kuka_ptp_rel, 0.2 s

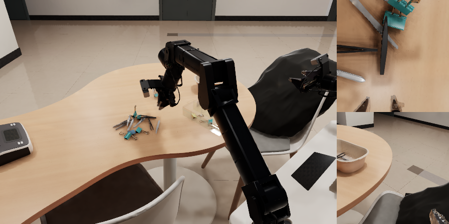R joints 7 2 0 -3 12 -2, 248 -315 132, 99 -9 -13, -8 -99 6, 88. L joints -20 146 144 -73 -16 -81, 534 174 60, 29 19 -94, 87 -45 18, 19. Camera -119 709 565, 63 -56 -53, -66 -75 0

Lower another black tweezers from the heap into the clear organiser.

L: PTP_REL {A1 0.76, A2 1.30, A3 1.24, A4 -0.11, A5 0.83, A6 0.83}
L: GRIP(19.7)
